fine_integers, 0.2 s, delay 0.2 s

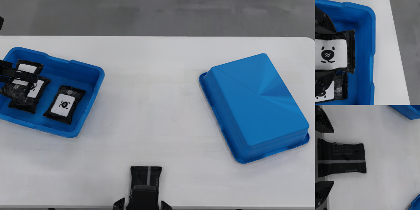R 263 22 62, 61 6 -79, -1 -100 -9, 89. L 592 387 106, 43 -16 -89, -24 -97 5, 69. Camera 129 -21 845, 46 2 -89, 5 -100 0
26286,2235,6229,-28998,571,-9809,8942,59168,38727,10631,29320,-3358,7002,6943

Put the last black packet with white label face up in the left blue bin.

25882,2384,5711,-29537,364,-9816,9018,59773,39672,10065,29833,-3727,7061,2853
